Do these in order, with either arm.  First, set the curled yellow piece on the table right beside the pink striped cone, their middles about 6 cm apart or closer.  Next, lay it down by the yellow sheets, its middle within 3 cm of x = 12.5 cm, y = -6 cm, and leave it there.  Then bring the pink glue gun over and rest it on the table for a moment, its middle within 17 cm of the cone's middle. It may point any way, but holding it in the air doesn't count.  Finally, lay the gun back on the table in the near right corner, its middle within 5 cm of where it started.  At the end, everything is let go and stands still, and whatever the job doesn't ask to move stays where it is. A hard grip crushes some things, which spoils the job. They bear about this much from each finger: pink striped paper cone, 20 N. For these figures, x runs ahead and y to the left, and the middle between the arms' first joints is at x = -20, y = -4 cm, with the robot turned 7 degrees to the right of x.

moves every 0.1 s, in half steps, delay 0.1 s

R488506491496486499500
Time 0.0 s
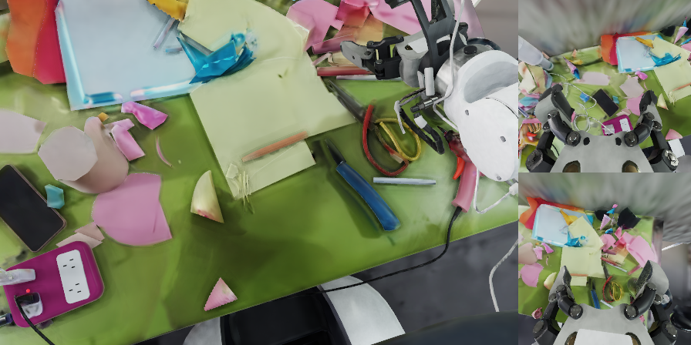C579 R536652328464561571590503544121e617652248 L397645285497558581600499504120e408653169

R477514481493472495500
R474516478491468495495e521474508
R474518478489466494495e524464515
R475516480491464490494
R473516480493464491500
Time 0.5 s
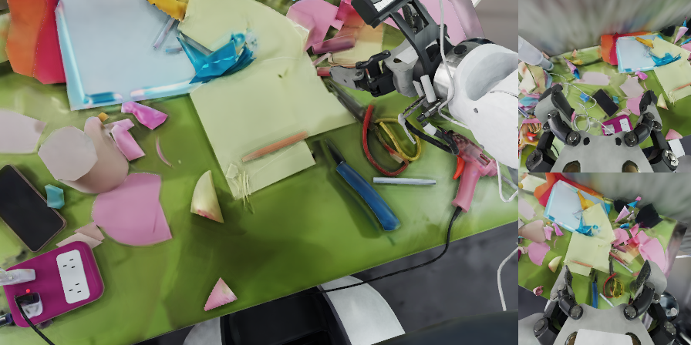C579 R529655322450567554575503566116e619648250 L397645285497558581600499504120e408653169

R472518477493464491500
R470518476493464491500e505470527
R469516476493464491495e503464533
R475516480496466488495
R473516480496464488494
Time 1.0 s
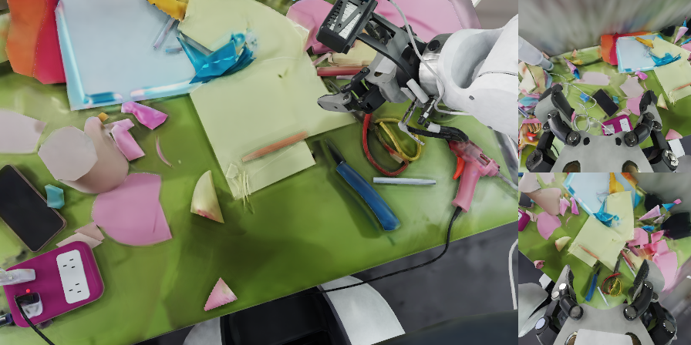C579 R522660316442575531550502587111e619643256 L397645285497558581600499504120e408653169

R469516476495464490500
R468516477495464490500e484474539
R467516475495462490500e485466541
R473514480499464487495
R470516478500464487495
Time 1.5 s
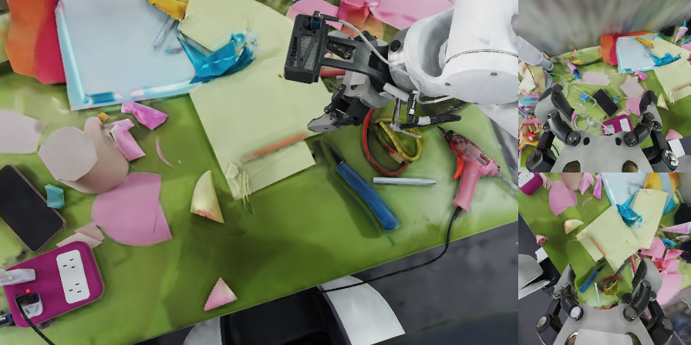C579 R515664310442581511522503598107e614640264 L397645285497558581600499504120e408653169

R467516475500462489495
R467516475500464489500e469472538
R469514476500464489500e472464541
R472514479502462488500
R470516478505462487495
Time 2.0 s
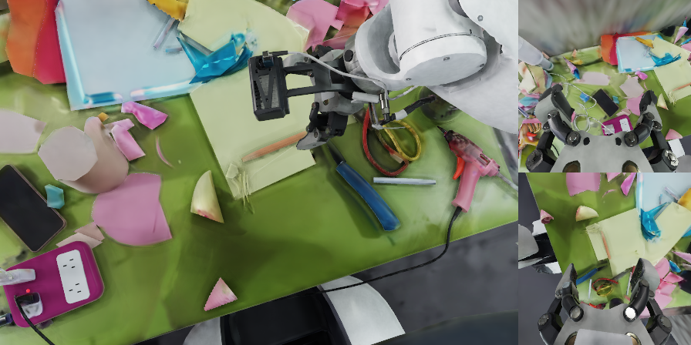C579 R507669303452587491485502599101e604636274 L397645285497558581600499504120e408653169

R467516475504464489495e458474533
R467516473504464489494e460466532
R472516477506462489500
R470516476506462489500
R469518476506464489500e454464528
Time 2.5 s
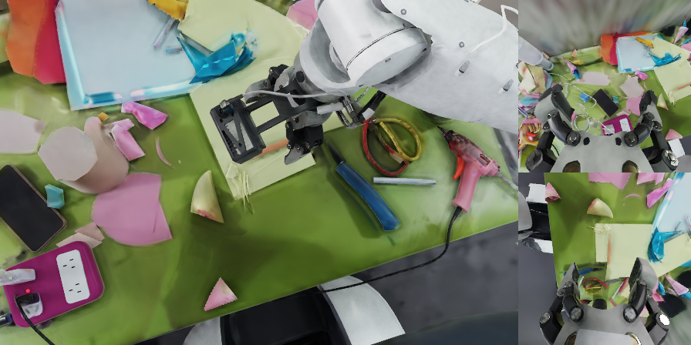C579 R500674296466592481454501589094e593631281 L397645285497558581600499504120e408653169

R470516476509462488495e452462527
R472516477508462490495
R470518476508462490494
R470520476510462491500e450470515
R470518476511462493500e452396525
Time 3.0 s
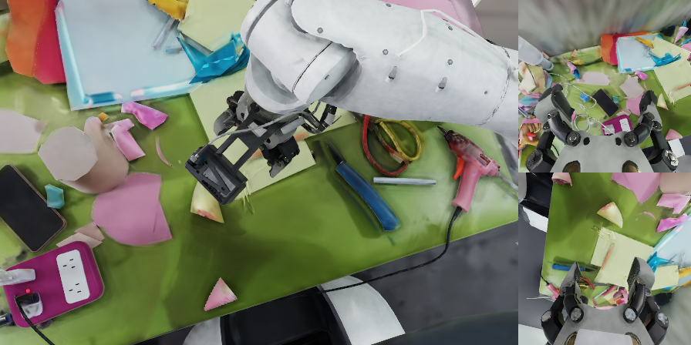C579 R492678290481596478427501568088e581622286 L397645285497558581600499504120e408653169

R472518477511464493500
R483520489515460488495e400268495
R489524496520456486495e384310474
R490526498522452487495e386362462
R488526498521454489500e401416461
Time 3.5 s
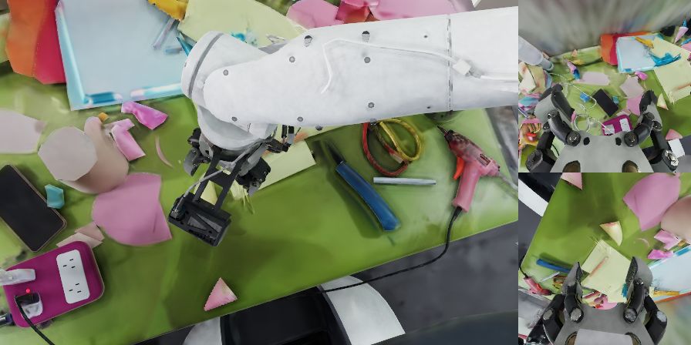C579 R484683282490597480410499543082e564593287 L397645285497558581600499504120e408653169

R484526492518460492500
R478526483512462496500
R475528476510462497495e449500483
R477530476511462498495
R480530480511466500494
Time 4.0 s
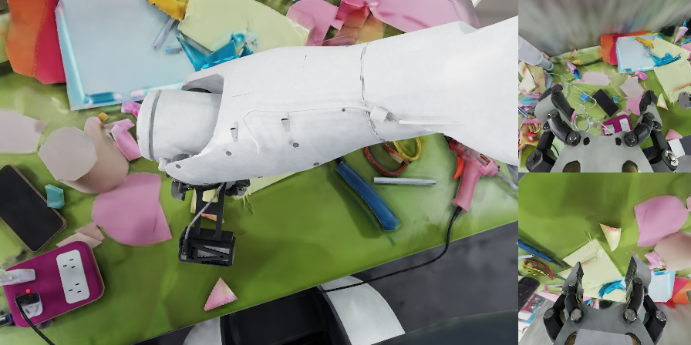C579 R479689279499600492400500507078e547584281 L397645285497558581600499504120e408653169

R482528479506472500500
R484524481504478500500e458486476
R490514488502488501500e460470470
R497510501505490498500
R499510502504490500500
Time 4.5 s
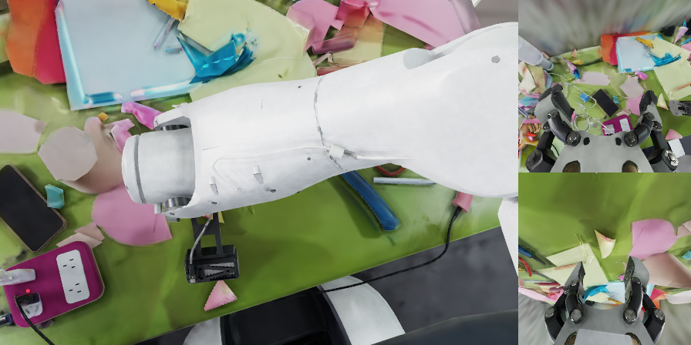C579 R475695276500600497401500488074e538584277 L397645285497558581600499504120e408653169

R496512494502488501500e475488480
R496514492500490500500e472484477
R498512499505490498500
R496512500504490500500
R497508497502492501500
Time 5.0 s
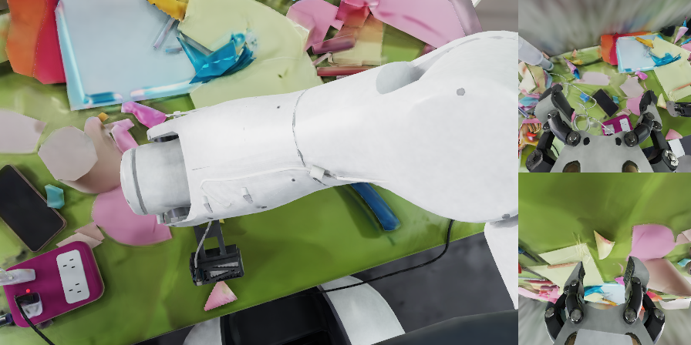C579 R473698275500600500402500479074e534582274 L397645285497558581600499504120e408653169

R500506496
R501504496
R501502496
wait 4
R503524499500500500490
R503546499500498500490
R504556500501498498494
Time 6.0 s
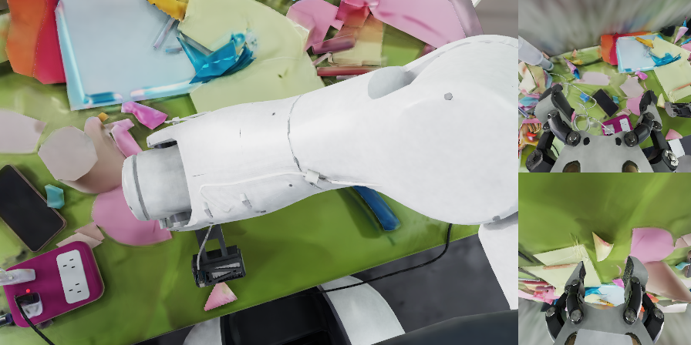C579 R473701274499600500403499476068e533584274 L397645285497558581600499504120e408653169

R503550499
R500540500
R499526502
R499522502
R499520502
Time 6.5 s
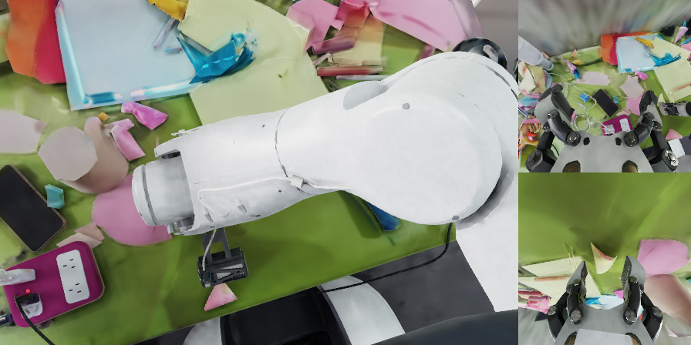C579 R474711274500600500403500475065e530591274 L397645285497558581600499504120e408653169

R499518502
R499514504
R499514502e505520508
R499514502e505520508
R498514499
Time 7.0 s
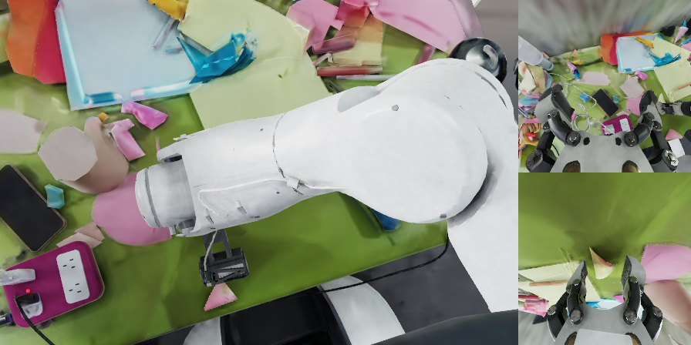C579 R474715274500600501403500475065e530595275 L397645285497558581600499504120e408653169

R497510501
R499504504
hold
hold
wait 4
R500500500500500500460
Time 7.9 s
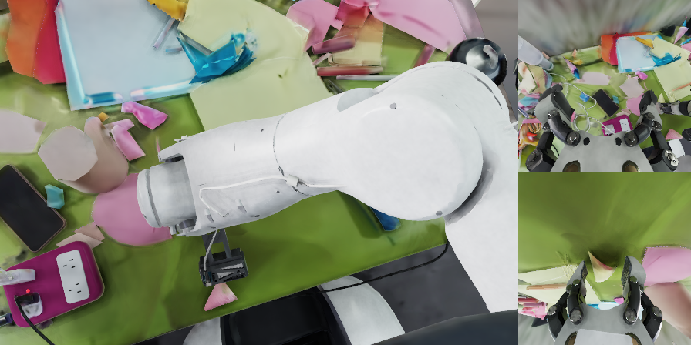C579 R473717274500600500403500475065e530597275 L397645285497558581600499504120e408653169

R500500500500500500460
R501498498499500502460
R501498498500500500460
R501498498500500500460
R500500500500500500460
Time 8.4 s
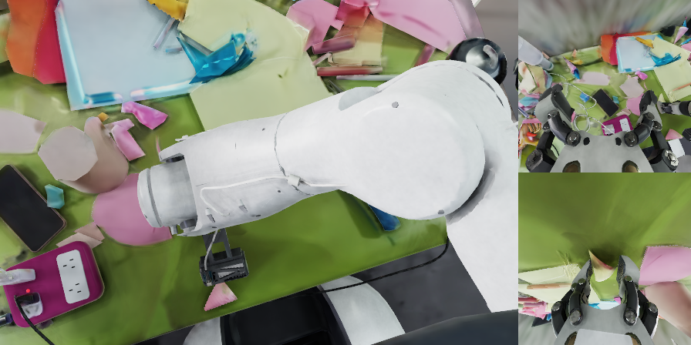C579 R474716274500600501403500475045e530596275 L397645285497558581600499504120e408653169

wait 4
R496474492500508500490
R495448485500516500490
R490456475499528502490
R488480470499536502490
R490496462498536499490
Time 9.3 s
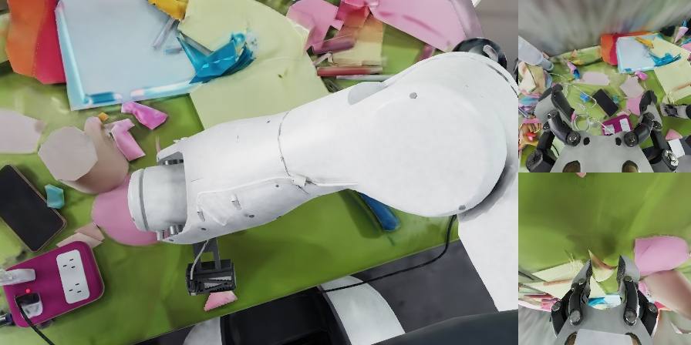C579 R472710271500600501400500491045e531592275 L397645285497558581600499504120e408653169

R487500459500536500490
R488500457500536500490
R489500460498536499490
R489500462500536500490e499526504
R488500464501536498490e503536510
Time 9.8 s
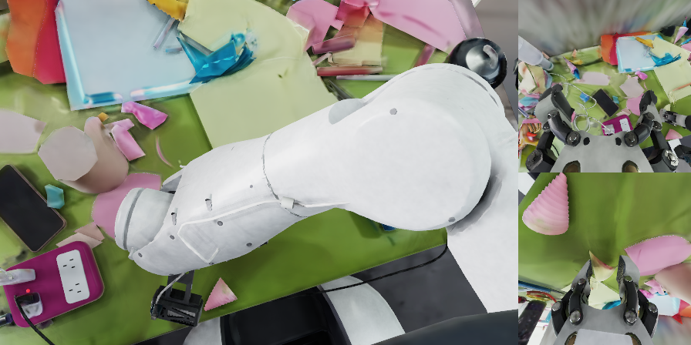C579 R469709263500600501403499526045e528593273 L397645285497558581600499504120e408653169

R488502453496538500490
R486500457497538501490
R488500457498536499490e499536504
R488502457498536499490e504548508
R489506453496538500490
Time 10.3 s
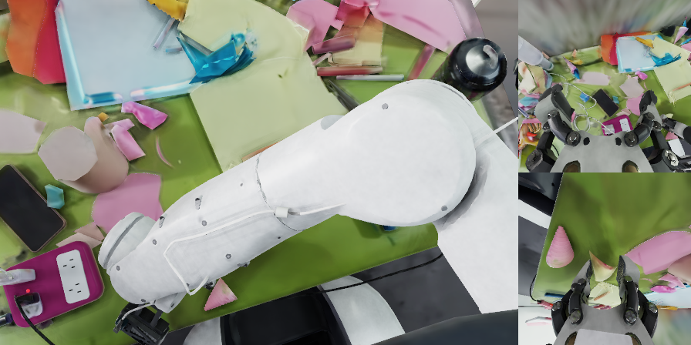C579 R466709254500600502418499557045e527600274 L397645285497558581600499504120e408653169

R490506458498536499490
R493504472498520499490e502538501
R497512480498508499490e509544505
R501520485497508501490
R501520485497506501490
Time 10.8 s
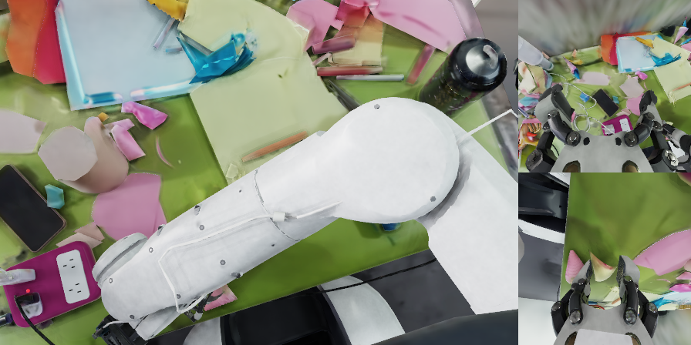C579 R465711247500600501432499573045e528609274 L397645285497558581600499504120e408653169

R502518490498504499490
R503516492e508536501
R501514492500504500490e510540502
R502514488497506501490
R502512490
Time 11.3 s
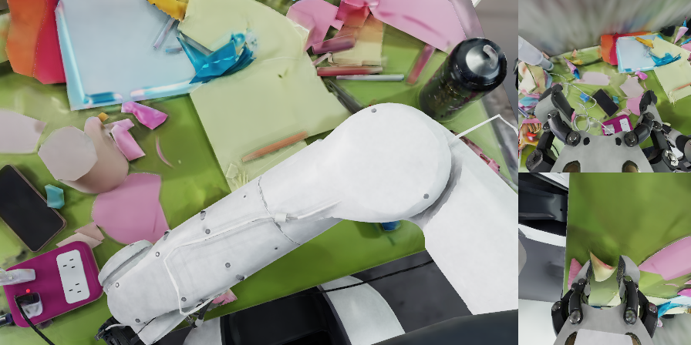C579 R465715246500600501434499575045e529616274 L397645285497558581600499504120e408653169

R502510494498502499490
R501506496498502499514e504518500
R501502498500502500509e504516500
R501500496500500500508
hold
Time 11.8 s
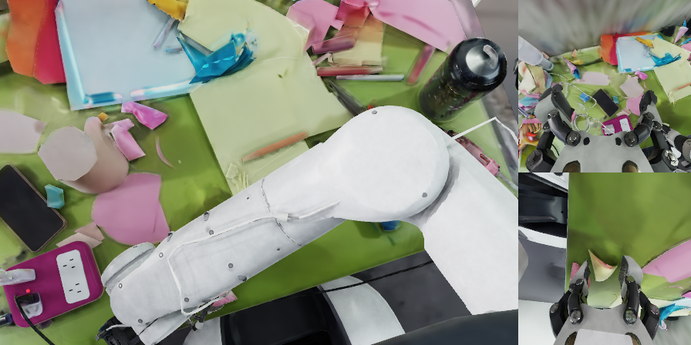C579 R465716245500600501436499577054e529619274 L397645285497558581600499504120e408653169

hold
hold
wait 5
R499500502500500500460
R500500500500500500460
R499500502500502500460
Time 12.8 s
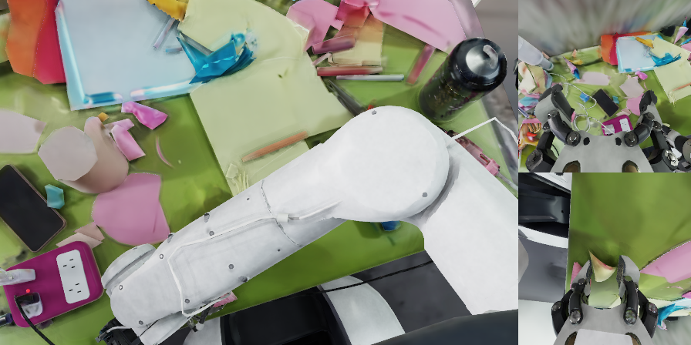C579 R465716244500600501435500576045e529619274 L397645285497558581600499504120e408653169

R499500502500502500460
R500500500500500500460
R503472516500502500490
R506444534500504500490
R515456557500510500490
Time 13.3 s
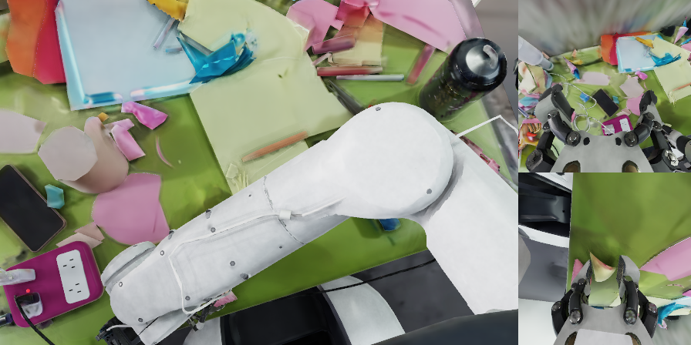C579 R466713246501600500436500577045e531618275 L397645285497558581600499504120e408653169

R529482566500512500490
R538498570500512500490
R525498543502508501490
R525498543502508501490
R527498548500508500490
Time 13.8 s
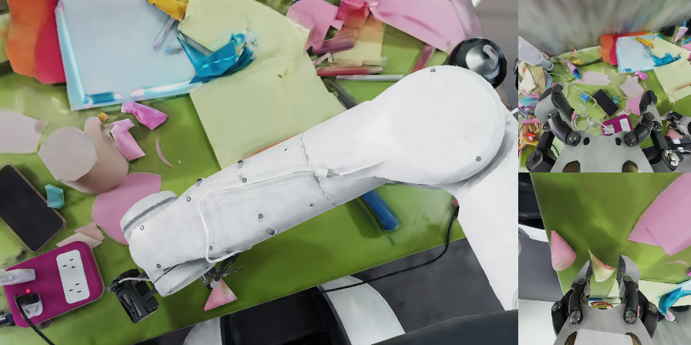C579 R472709259500600500443500582045e540613281 L397645285497558581600499504120e408653169

R530500558500510500490
R524500545500508500490
R514500526
R507510515
R504520512502502501490
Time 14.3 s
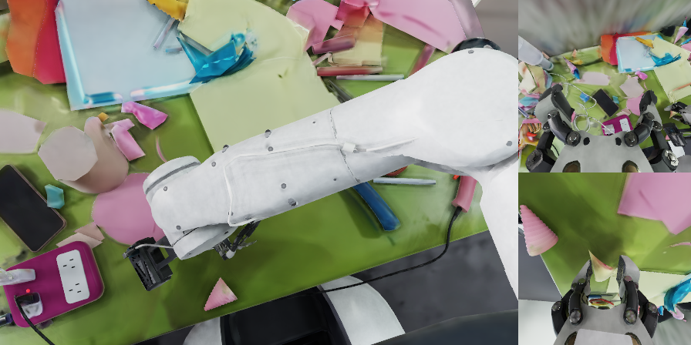C579 R478709269501600500448500585045e546612284 L397645285497558581600499504120e408653169

R508522512
R506520507
R504516508499502502490
R504514506
R504512506
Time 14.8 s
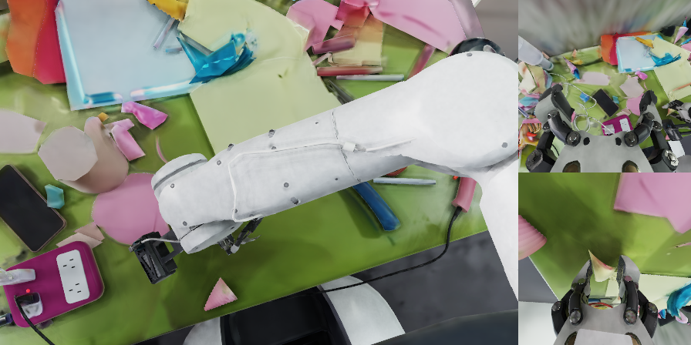C579 R479714271500600501449499586045e547614284 L397645285497558581600499504120e408653169

R504512506
R504514506500502500490
R503510503500502500514
R501504503498502499509
R499500502500500500508
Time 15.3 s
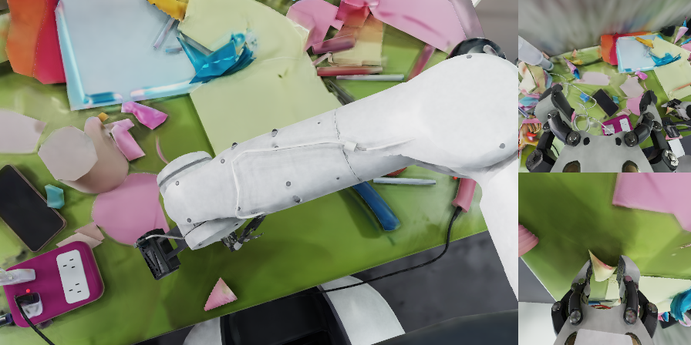C579 R480716272500600500450500586050e548615284 L397645285497558581600499504120e408653169

hold
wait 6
R500462500
R500424500
R531416507500494500500
R567430510500488500500
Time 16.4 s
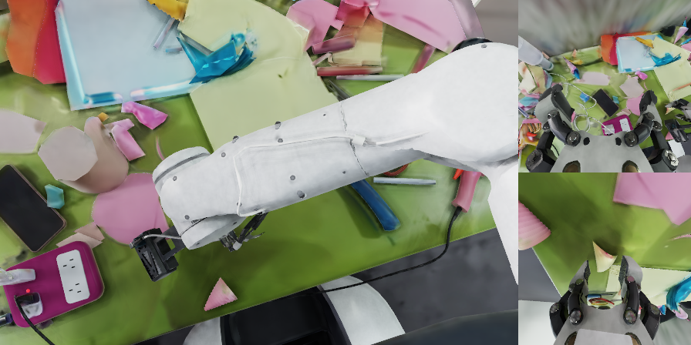C579 R481707271500600500449500586054e550611286 L397645285497558581600499504120e408653169

R583464512500486500500
R578488509502486501500
R579502506500486500500
R554502503498490499500
R554500505500492500500
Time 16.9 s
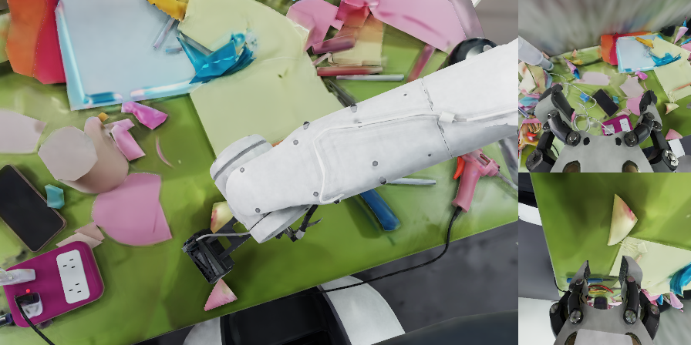C579 R499701273500600500439500579054e568603289 L397645285497558581600499504120e408653169

R564502506500488500500
R579504506501488498500e578506497
R552502504500492500500e557510496
R551502500498492499500
R563502502498488499500
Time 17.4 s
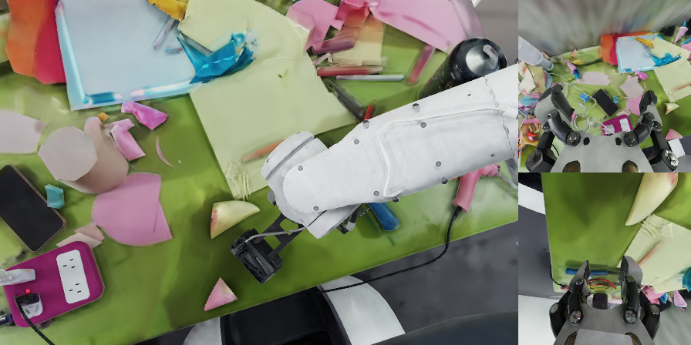C579 R513702275500600501431499573054e582603288 L397645285497558581600499504120e408653169

R577504505500488500500
R554502503500494500500
R554502503498492499500
R564502505500488500500
R577504505500488500500
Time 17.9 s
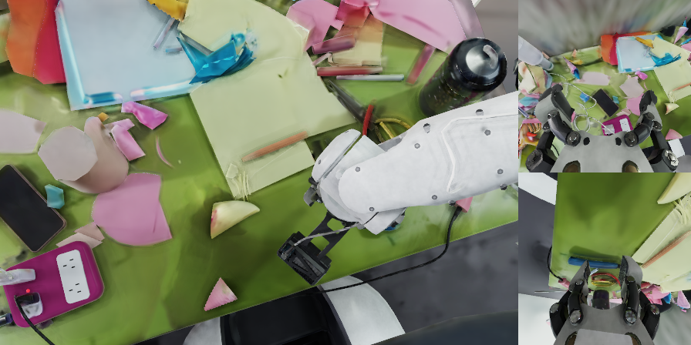C579 R528702276500600501424500565054e596602284 L397645285497558581600499504120e408653169

R551502502498492499500e559510473
R552500504500494500500e559510468
R563502504500490500500
R577504501498488499500
R552502502500494500500
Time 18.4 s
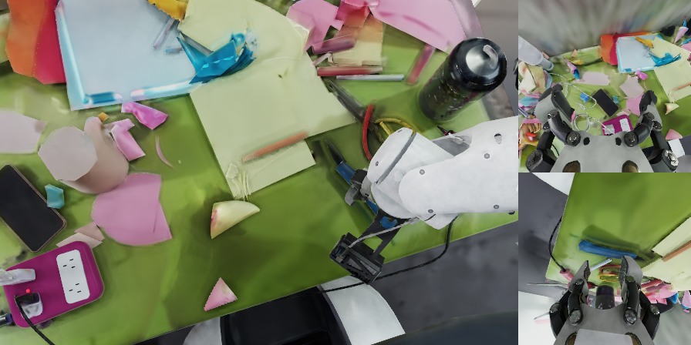C579 R543703277500600501417500556054e613603276 L397645285497558581600499504120e408653169

R552502502500494500500
R563502504500488500500e556498446
R575504504498490499500e564498432
R552500504
R552500504500494500500
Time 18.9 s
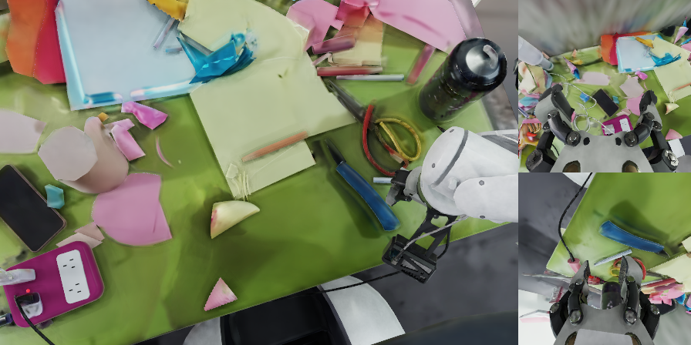C579 R558704277501600500413500549054e627603263 L397645285497558581600499504120e408653169

R564502505502488501500
R573500510501488498500
R552498509500494500500
R543498511502496501500
R538500506502496501500e495450492
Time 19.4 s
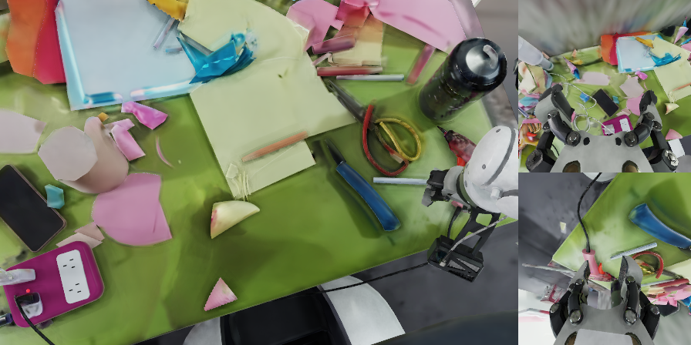C579 R572705278500600500408500540054e632596254 L397645285497558581600499504120e408653169

R532498505502496501500e476428513
R534498506501496496500
R528500504499496497500
R520500503e470452519
R518500504e466450522
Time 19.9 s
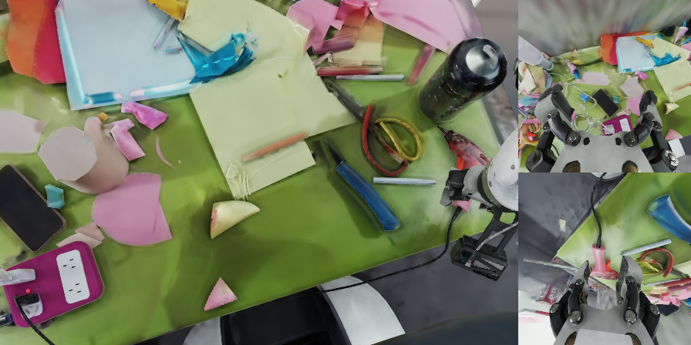C579 R578705279499600500407499537054e630585254 L397645285497558581600499504120e408653169

R523502502501496496500
R520502499
R517500500
R509500503e483480511
R505500504e483484511
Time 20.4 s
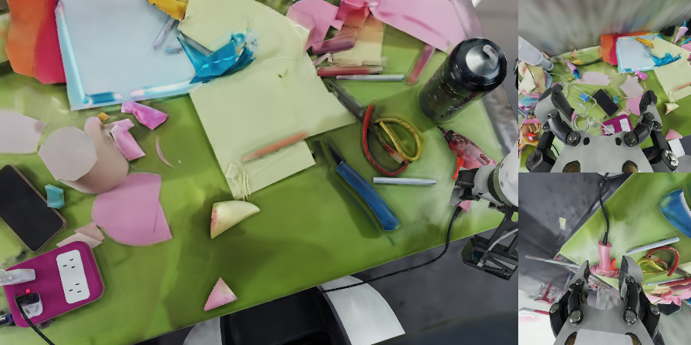C579 R581705279499600500406499535054e626579256 L397645285497558581600499504120e408653169

R506500502
hold
hold
R501516496
R502530494
R499532491
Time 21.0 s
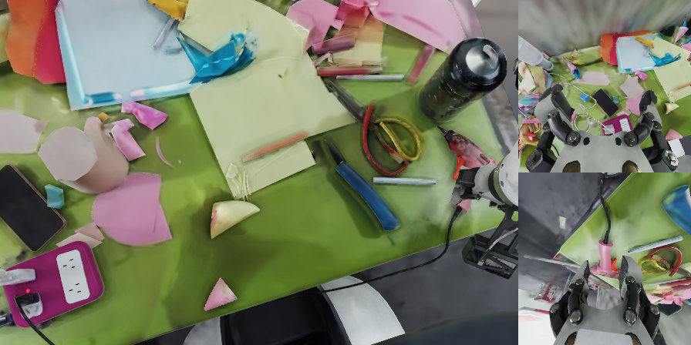C579 R582706279500600501406499535054e624578258 L397645285497558581600499504120e408653169

R498518495e494512515
R499516497e490508515
R502516501
R501516498
R498514499
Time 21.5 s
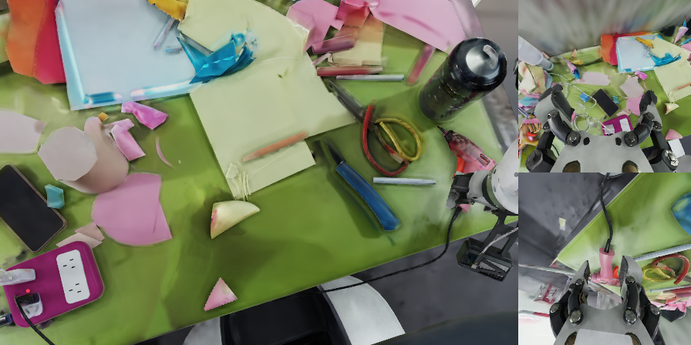C579 R582711278500600501406500535054e624582261 L397645285497558581600499504120e408653169

R498514499
R500514500
R500514500
R500510500500498500460
R499504502500498500460
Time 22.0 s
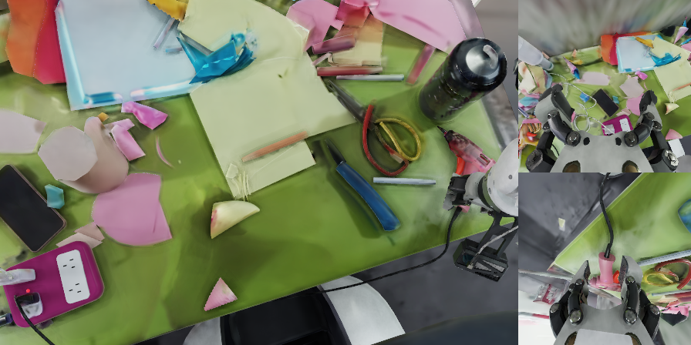C579 R582714278500600501406500535048e624585262 L397645285497558581600499504120e408653169

R497500501500500500460
R500500500500500500472
R500500500500500500472
R500500500500500500472
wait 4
R494466498
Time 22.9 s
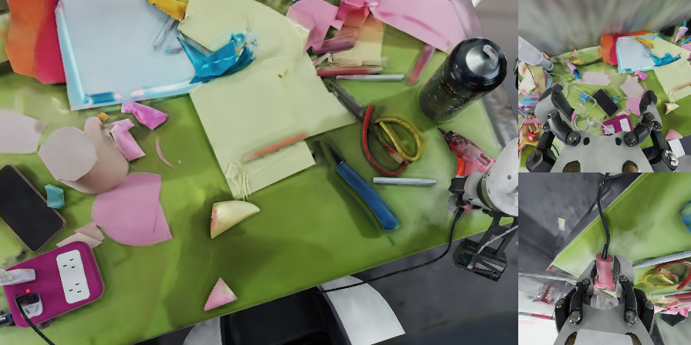C579 R582715278500600501406500535029e624584262 L397645285497558581600499504120e408653169

R489432496
R463438491502502501490
R444464486
R432480477e475498527
R431490472499502502490e460500545
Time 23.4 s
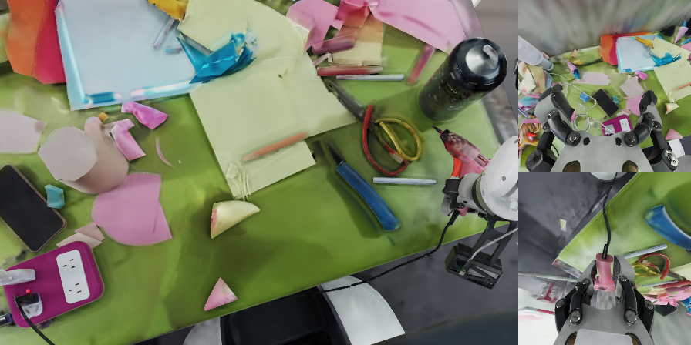C579 R574704275500600501407500537029e623580261 L397645285497558581600499504120e408653169

R434496471
R430502470498500499490
R429502467500500500490
R429502467500500500490
R430502465498500499490e427512552
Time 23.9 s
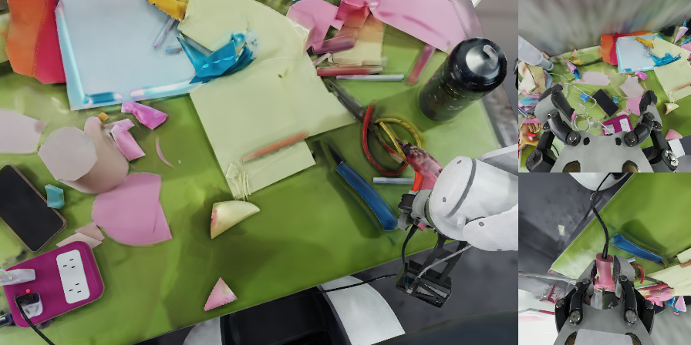C579 R559703270500600501408500540029e614582271 L397645285497558581600499504120e408653169

R429502467498500499490
R428502469500500500490
R429502472499502502490
R430502470
R429500472500500500490
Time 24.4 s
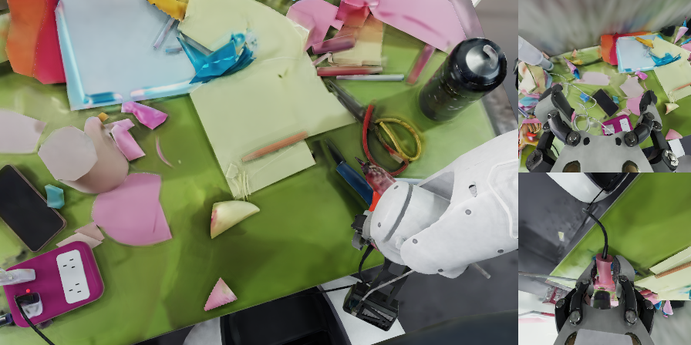C579 R540703261500600500410500543029e593586283 L397645285497558581600499504120e408653169

R428500471500500500490
R428502471502502501490e429530519
R428502471e431534515
R426502469497502501490
R428508471
